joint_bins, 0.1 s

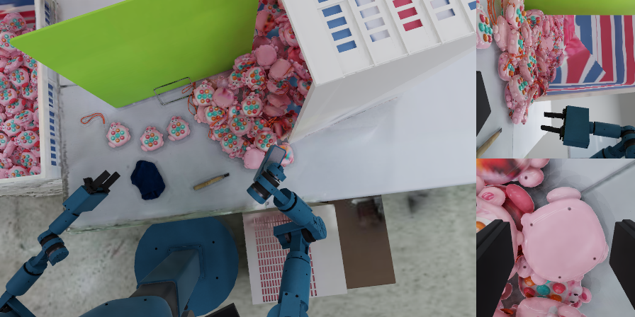R joints 132 -71 58 107 36 -122 -16, 435 -429 118, 17 -1 -98, -83 54 -15, 47. L joints -79 -72 136 -119 -18 8 -75, 451 118 170, 63 -78 1, -1 1 100, 71. Camera 343 -318 1206, 11 -1 -99, -11 -99 0

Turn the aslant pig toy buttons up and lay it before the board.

127 129 128 129 127 128 128 165 128 128 128 128 128 128 128 255
